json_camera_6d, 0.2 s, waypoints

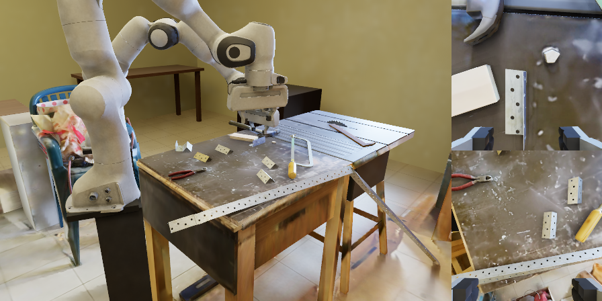R 101 -103 1019, -1 93 36, 93 -13 35, 76. L 157 -97 1491, -1 93 36, 71 26 -65, 54. Camera 521, 0 -93 -36
{"right": {"position": [0.101, -0.103, 1.019], "rotation": [-0.372, -0.332, 0.867, 0.928, -0.126, 0.350], "gripper": 0.076}, "left": {"position": [0.157, -0.097, 1.491], "rotation": [0.702, -0.253, 0.666, 0.712, 0.256, -0.654], "gripper": 0.054}}

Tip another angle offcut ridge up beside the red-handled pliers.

{"right": {"position": [0.101, -0.103, 1.019], "rotation": [-0.372, -0.332, 0.867, 0.928, -0.125, 0.351], "gripper": 0.078}, "left": {"position": [0.157, -0.095, 1.493], "rotation": [0.708, -0.249, 0.661, 0.706, 0.256, -0.660], "gripper": 0.055}}
